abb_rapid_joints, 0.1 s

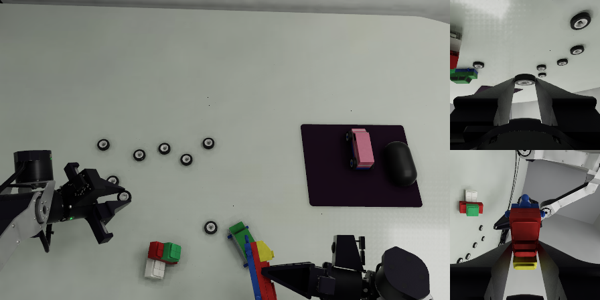R joints 25 57 11 37 -55 67, 161 -51 212, 14 99 -9, -25 12 96, 31. L joints 9 85 43 -23 39 57, 315 228 98, 42 -58 -70, 83 55 4, 27. Camera 23 16 885, 46 2 -89, 5 -100 1
T_ROB_R: MoveAbsJ [25.4,56.5,11.4,36.7,-55.3,67.5], vmax, fine, tool0;
T_ROB_R: g_MoveTo 31.0;
T_ROB_L: MoveAbsJ [8.8,85.0,42.6,-22.9,39.3,57.4], vmax, fine, tool0;
T_ROB_L: g_MoveTo 26.9;

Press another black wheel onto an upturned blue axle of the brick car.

T_ROB_R: g_MoveTo 16.6;
T_ROB_L: MoveAbsJ [-0.4,80.4,47.7,-27.9,39.5,56.9], vmax, fine, tool0;
T_ROB_L: g_MoveTo 14.4;
